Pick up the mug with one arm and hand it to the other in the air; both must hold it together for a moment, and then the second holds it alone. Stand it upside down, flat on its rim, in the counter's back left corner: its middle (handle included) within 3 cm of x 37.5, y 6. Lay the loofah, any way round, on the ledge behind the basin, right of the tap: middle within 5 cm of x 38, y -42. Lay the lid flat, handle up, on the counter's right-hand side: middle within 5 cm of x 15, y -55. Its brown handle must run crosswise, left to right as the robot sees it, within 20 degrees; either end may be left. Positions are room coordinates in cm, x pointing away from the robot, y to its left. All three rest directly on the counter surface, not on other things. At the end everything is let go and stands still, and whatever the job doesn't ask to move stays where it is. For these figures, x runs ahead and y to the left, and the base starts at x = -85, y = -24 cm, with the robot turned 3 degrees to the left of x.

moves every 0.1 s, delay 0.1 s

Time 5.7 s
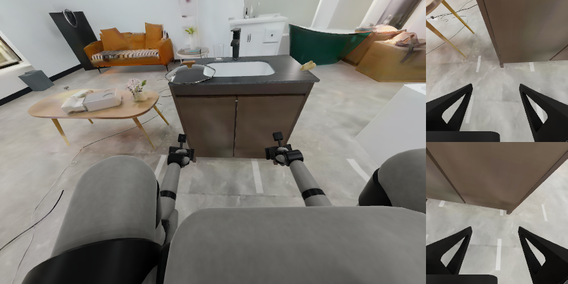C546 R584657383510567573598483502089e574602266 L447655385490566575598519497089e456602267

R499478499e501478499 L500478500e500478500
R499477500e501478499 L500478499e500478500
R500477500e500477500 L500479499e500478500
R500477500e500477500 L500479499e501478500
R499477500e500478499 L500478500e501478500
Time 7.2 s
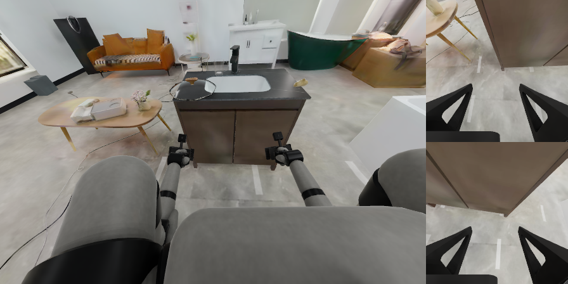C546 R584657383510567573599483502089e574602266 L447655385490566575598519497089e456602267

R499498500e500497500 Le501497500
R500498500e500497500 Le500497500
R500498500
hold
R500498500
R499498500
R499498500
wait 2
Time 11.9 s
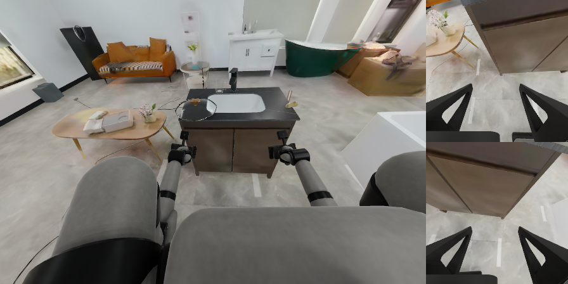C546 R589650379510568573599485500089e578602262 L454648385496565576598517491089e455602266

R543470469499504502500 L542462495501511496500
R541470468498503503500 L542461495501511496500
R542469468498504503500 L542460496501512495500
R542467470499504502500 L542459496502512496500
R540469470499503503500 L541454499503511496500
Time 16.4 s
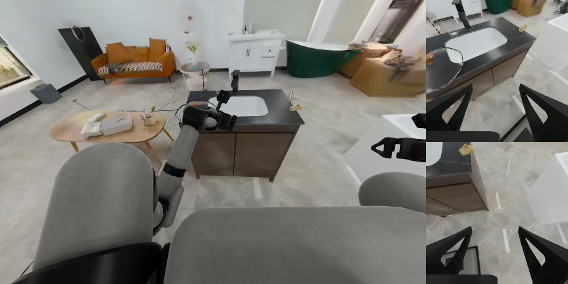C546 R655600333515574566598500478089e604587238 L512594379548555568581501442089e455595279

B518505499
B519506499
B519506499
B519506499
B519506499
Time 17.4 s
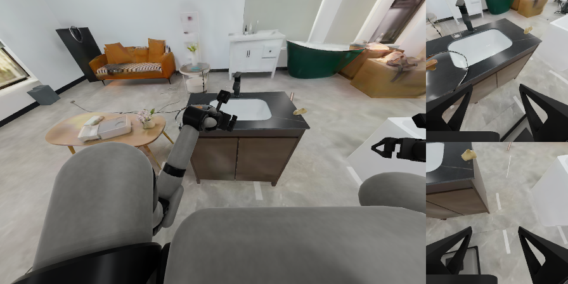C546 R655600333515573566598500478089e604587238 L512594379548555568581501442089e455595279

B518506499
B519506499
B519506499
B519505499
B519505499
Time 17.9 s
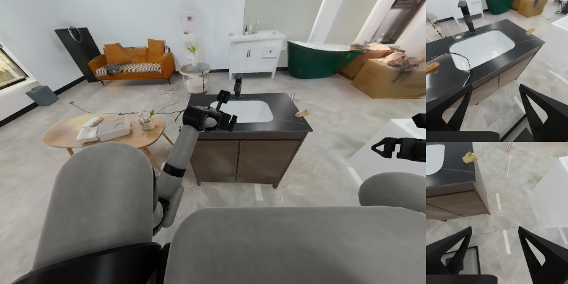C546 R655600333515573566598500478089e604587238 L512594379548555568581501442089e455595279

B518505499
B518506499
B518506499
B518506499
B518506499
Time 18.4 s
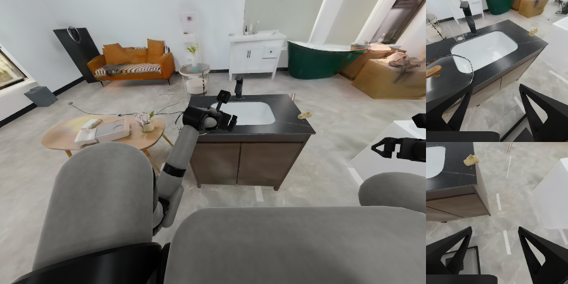C546 R655600333515573566598500478089e604587238 L512594379548555568581501442089e455595279

B519505499
B519505499
B519505499
B519506499
B518506499
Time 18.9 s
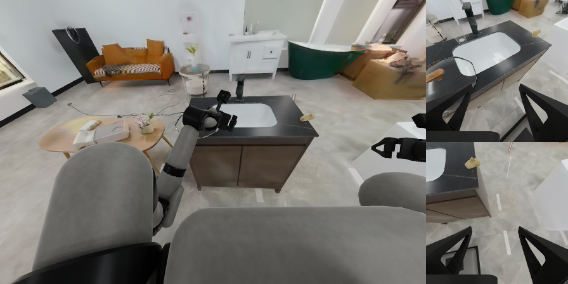C546 R655600333515573566598500478089e604587238 L512594379548555568581501442089e455595279

B518506499
B518506499
B518505499
B518505499
B518505499
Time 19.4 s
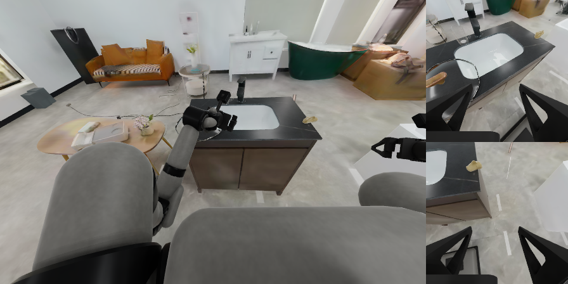C546 R655600333515573566598500478089e604587238 L512594379548555568581501442089e455595279

B519506498
B519506499
B519506499
B519506499
B518505499
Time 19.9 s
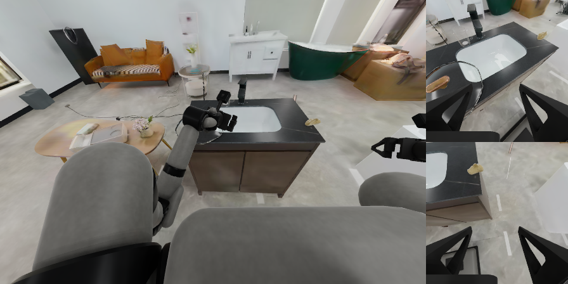C546 R655600333515573566598500478089e604587238 L512594379548555568581501442089e455595279

B518505499
B518505499
B518506498
B518506499
B518506499
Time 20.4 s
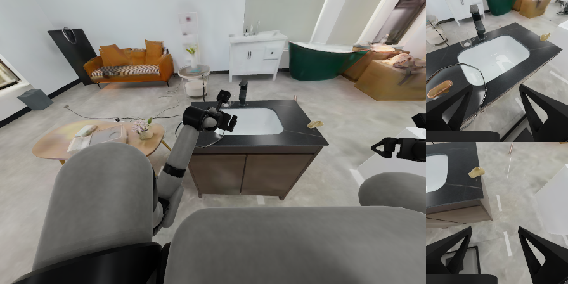C546 R655600333515573566598500478089e604587238 L512594379548555568581501442089e455595279

B519506499
B519505499
B519505499
B519505499
B518506499
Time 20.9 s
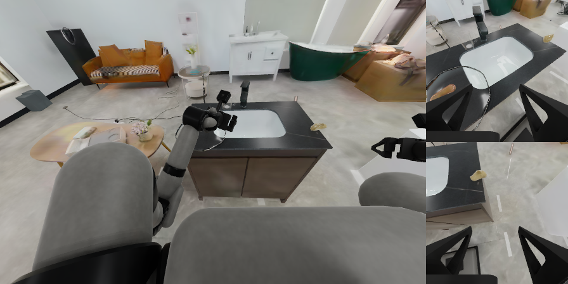C546 R655600333515573566598500478089e604587238 L512594379548555568581501442089e455595279

B518506499
B518506499
B518506499
B518505499
B519505499
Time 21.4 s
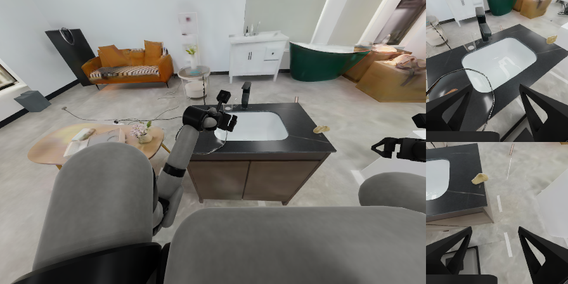C546 R655600333515573566598500478089e604587238 L512594379548555568581501442089e455595279

B519505499
B519506499
B518506499
B518506498
B518506499
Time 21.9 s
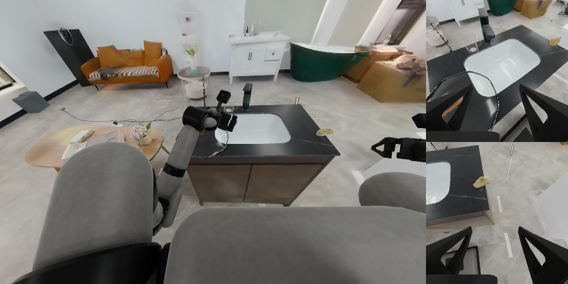C546 R655600333515573566598500478089e604587238 L512594379548555568581501442089e455595280

B518505499
B519505499
B519505499
B519506499
B518506499
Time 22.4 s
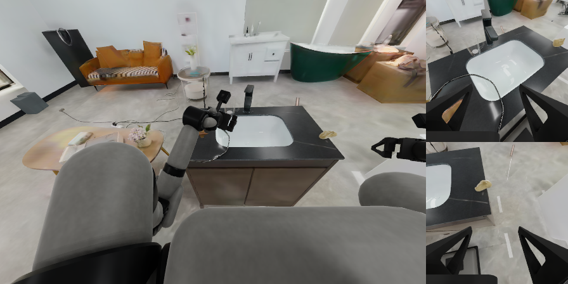C546 R655600333515573566598500478089e604587238 L512594379548555568581501442089e455595279

B518506499
B518506499
B518505499
B519505499
B519505499
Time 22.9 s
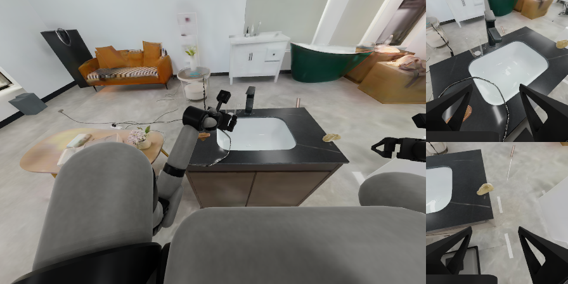C546 R655600333515573566598500478089e604587238 L512594379548555568581501442089e455595279

B519506498
B518506499
B518506499
B518506499
B518506499
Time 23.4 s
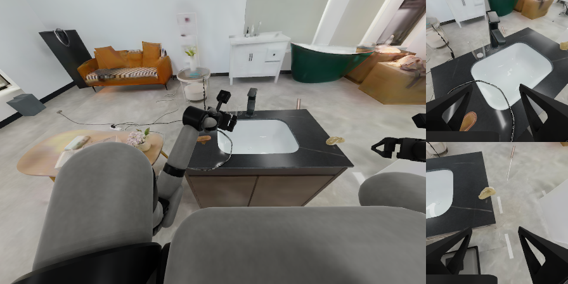C546 R655600333515573566598500478089e604587238 L512594379548555568581501442089e455595280

B518506499
B519505499
B519505499
B519505499
B518506499
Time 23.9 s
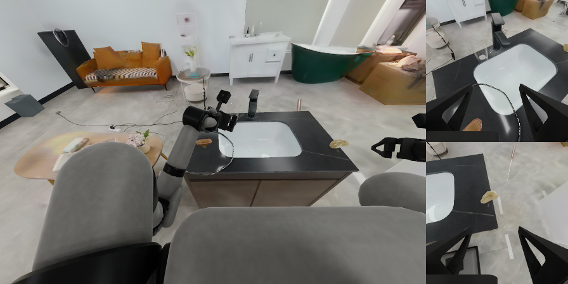C546 R655600333515573566598500478089e604587238 L512594379548555568581501442089e455595279

B518506499
B518506499
B518505499
B519505499
B519505498
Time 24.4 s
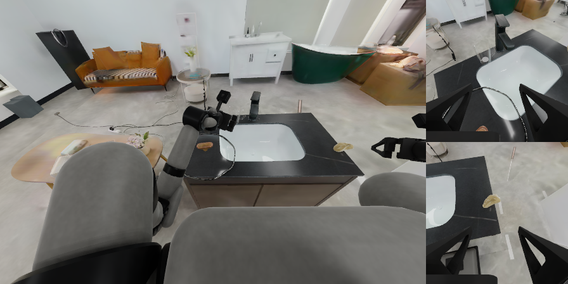C546 R655600333515573566598500478089e604587238 L512594379548555568581501442089e455595279

B519506498
B518506499
B518506499
B518506499
B518505499
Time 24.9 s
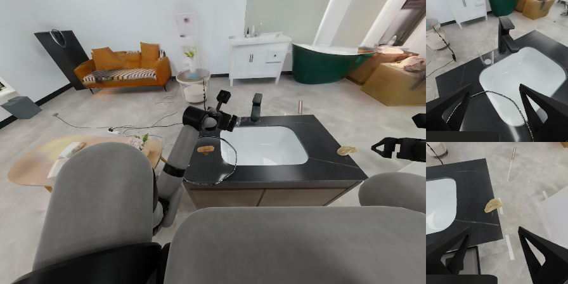C546 R655600333515573566598500478089e604587238 L512594379548555568581501442089e455595280

B518505499
B519505499
B519506499
B519506499
B518506499
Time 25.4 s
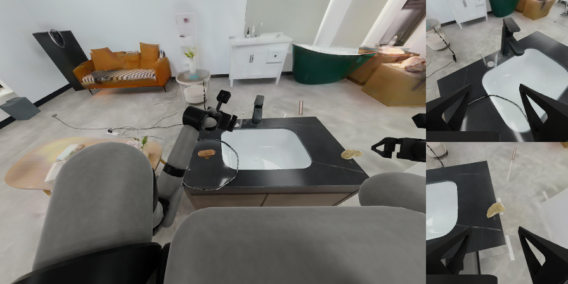C546 R655600333515573566598500478089e604587238 L512594379548555568581501442089e455595279

B518506499
B518506499
B518505499
B519505499
B519505499
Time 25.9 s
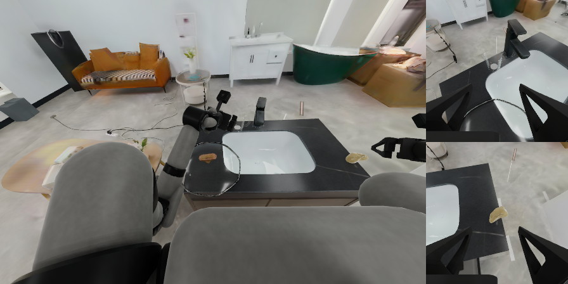C546 R655600333515573566598500478089e604587238 L512594379548555568581501442089e455595279

B519506499
B518506499
B518506499
B518506499
B513504499
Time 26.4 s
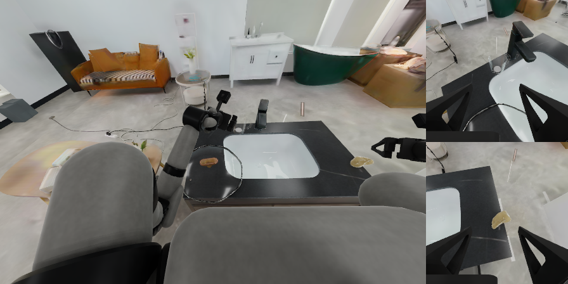C546 R655600333515573566598500478089e604587238 L512594379548555568581501442089e455595279

B509503499
hold
hold
hold
hold
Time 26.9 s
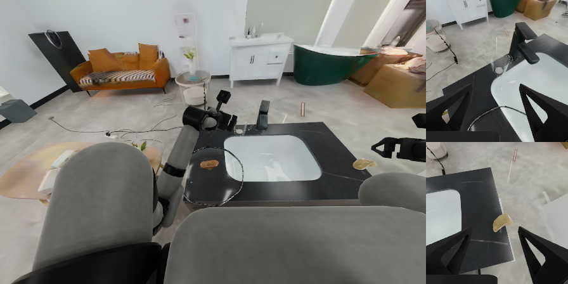C546 R655600333515573566598500478089e604588238 L512594379548555568581501442089e454594280

hold
R499501500500504500500 L502500504499503501500
R498504499500508500500 L504502508498506502500
R495509500502515499500 L506504516497512504500
R491514501503519499500 L509508520495518506500
R488517501503522500500 L507507526495520508500
R489515500503524499500 L507504528496521508500
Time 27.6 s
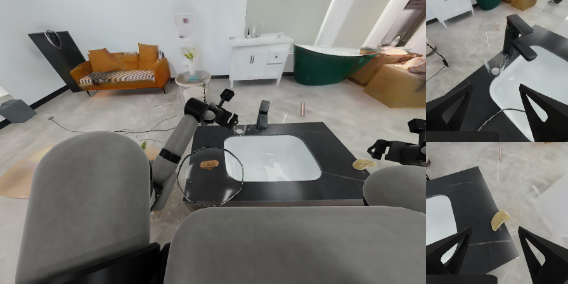C546 R654606330534572560588498452089e590597246 L517598386559564550565500424089e450581290

R488515502504524499500 L506504528496520507500
R488516501505524500500 L504503528497518507500
R488516501504523499500 L504501521498513506500
R488513502504522499500 L509496512499510503500
R490509503503516500500 L508496506500506501500
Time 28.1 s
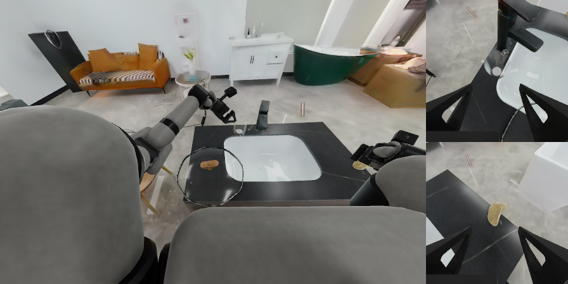C546 R650615329557569545563498423089e568605260 L518602396563572529542500409089e451563303

R493506503502511500500 L503498503
R497501503501506500500
R497500503e490496508
R498499502
R497498504
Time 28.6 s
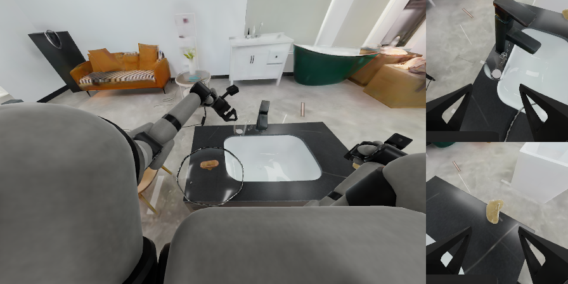C546 R648617329564567538551499414089e557605267 L520601397563573527539500408089e453561304

R498498503
R498498503
R498498503
R499498503
R499498502
R500498501
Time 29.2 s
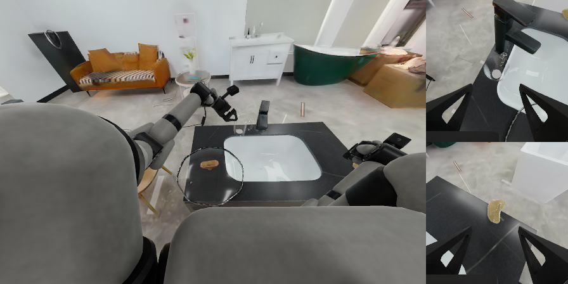C546 R648617330563567538552500414089e556604268 L520601397563573527539500408089e453561304

hold
hold
R504503502 L503503501
R508508504 L506507503
R517517509500499499500 L513515505
R524521512e506492513 L518520507
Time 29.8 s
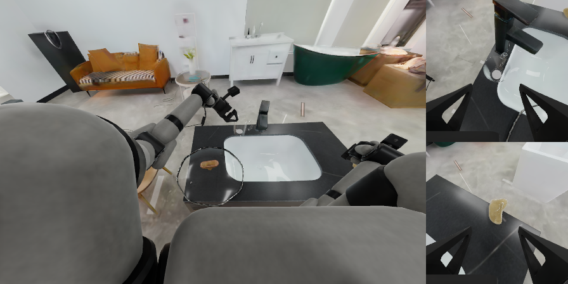C546 R650621333562567540553501415089e557603269 L522604399563573527539501408089e456561305

R526523512e507490517 L521522507
R525520513 L521520507
R521517512 L517517506
R521512507 L513513505
R516506504 L510509505
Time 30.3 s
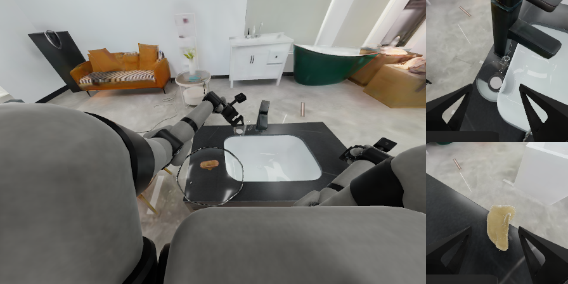C546 R659632339562568540554500416089e561601274 L530613402563573526538501407089e466562308

R511504502e502493509 L509509504
R507501499e498494508 L509508505
R504499498 L508508505
R500500499 L506505503
R502500497 L505500503
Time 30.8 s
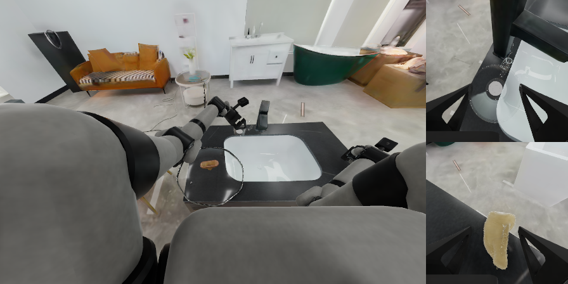C546 R663633340563567540554500416089e563599277 L534619403563573526538500408089e473561309

R502500497 L502498504
R502500497 L499498503
R502499497 L499497502
R502499498 L499497502
L498498502
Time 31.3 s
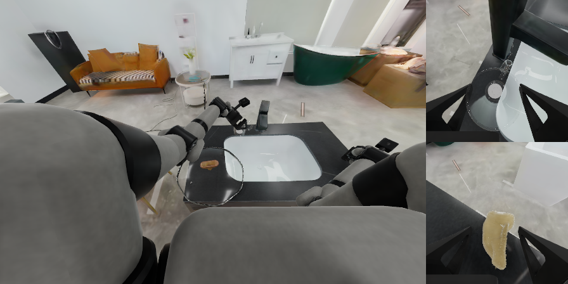C546 R663633340563567540553500415089e563598277 L536620403563573526538500407089e475561309

L498497502
L499497502
L499499501
L499498501
hold
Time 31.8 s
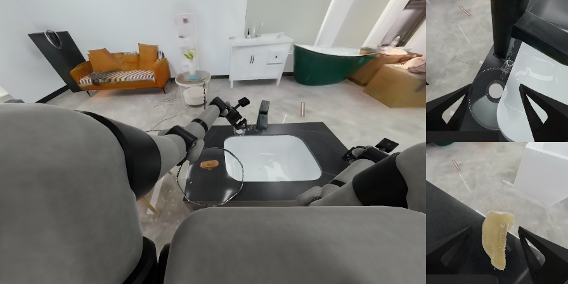C546 R663633340563567539553500415089e563598277 L535620404563573527539500408089e475561309

hold
R500499500500500499460 L499499500500499500460
R500499500500500499460 L500499500500499500460
R499500499500500500460 L500500499499500500460
R499499500500500500460 L501499499500500500460
R499499500500500500460 L500499499500500500460
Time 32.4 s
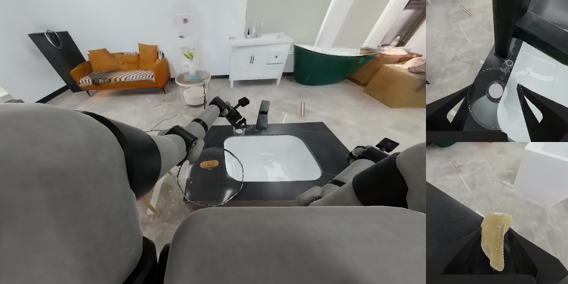C546 R663633340564566540553500415047e563598277 L535620404563573527539501408080e475561309

R499499500500500500460
R499499500500500500460 L501498500
R499493500 L501492500
R499486500 L501487500
R496473506500498500490 L500474500500500497490
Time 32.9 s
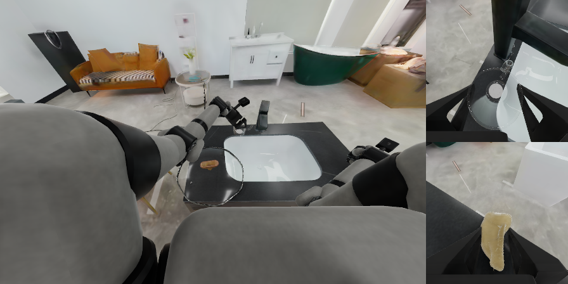C546 R663632339563567539553500415047e563598277 L535619403562573527539500408080e473561309

R492465512500495499490 L498464499500499496490
R479466530501489499490 L494462497499498491490
R470472541501485499490 L490468493497498486490
R464482545501482499490 L485476489495497481490
R463485545500481499490 L481484485493497479490
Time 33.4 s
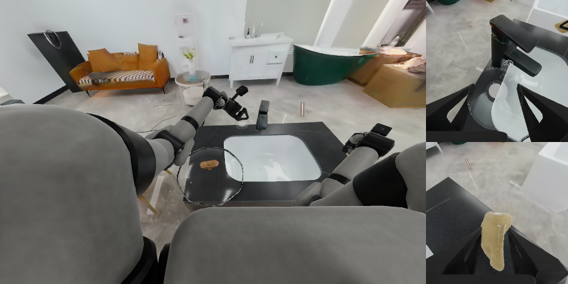C546 R653621351556567549566501425047e564598278 L535603401574562526540491409081e465564307

R462488544499481499490 L482485484493497478490
R462488544500481499490 L484483484493497478490
R463490545500481499490 L486480484494497478490
R462493547500480500490 L487478483494497478490
R461497548500480500490 L487479483494498478490
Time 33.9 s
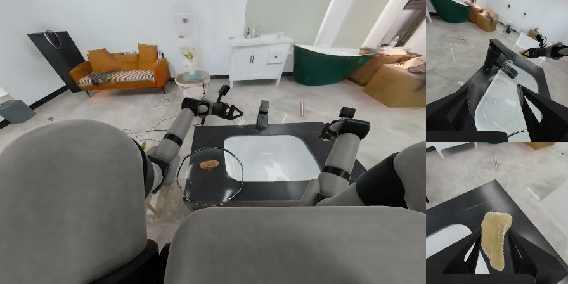C546 R633617374537567565587500451047e569597279 L526594394591533526537464414081e455577297

R461500548501481500490 L487479483494498477490
R460502548501481500490 L486480484494497477490
R460502548500480500490 L487480483494498477490
R463502546500481499490 L486482482494498477490
R466502544501483499490 L487480481494498476490
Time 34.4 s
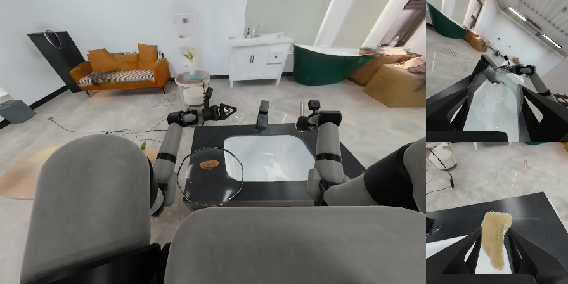C546 R613621398512568573599500483047e574590286 L518585386596499529524443422081e455590286

R475510532501488500490 L487480480494498476490
R485518520501492499490 L486483481494497477490
R494521509500496499490 L485483481495497477490
R496524503 L485483481495497476490
R497514502 L484482481494497476490
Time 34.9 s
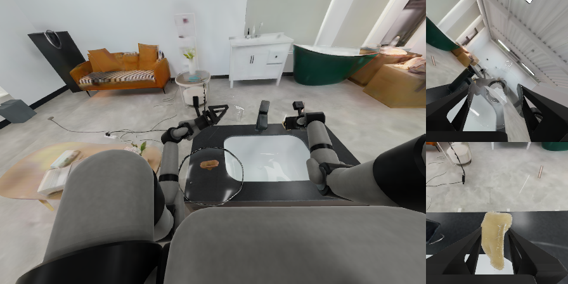C546 R604630409502567574600499499047e575582294 L510577377587466536502429429081e462600274

R498503503 L484482481494497476490
R500498503 L484483481495497477490
R500498501 L485484482496497478490
R500498501 L488487487497498483490
R500497501 L492489491498499488490
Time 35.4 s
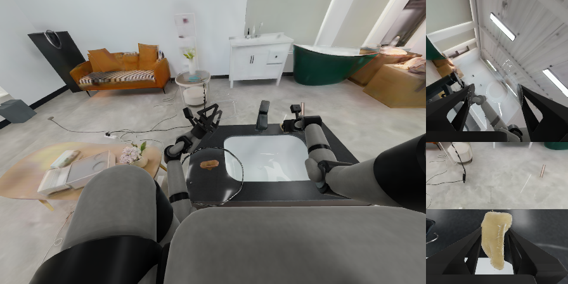C546 R603634410500567574600499500047e574581294 L502571368567441545478426437081e475607264

R500498501 L495491496500499494490
R500497501 L498492498501500497490
R500497501 L499494499
R500498501 L499494499
R500498501 L499494499
L499494499
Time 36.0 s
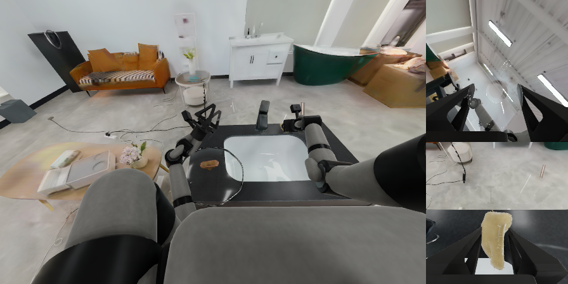C546 R603633410501567574600499500046e574581295 L501570367562438547473426438081e479608262

L500495499
L500496500
L500497500
L500497500
L500497500
L500498500
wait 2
